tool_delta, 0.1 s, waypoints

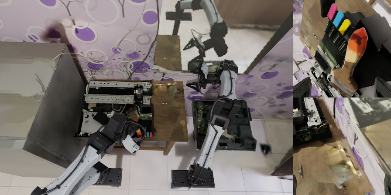R 269 835 594, -85 42 31, 35 2 94, 98. L -46 847 293, 49 74 46, -61 67 -43, 71. Camera 994, 2 87 49, 100 -2 0

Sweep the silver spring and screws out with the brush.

R500500500499499501501 L483476466502492499527
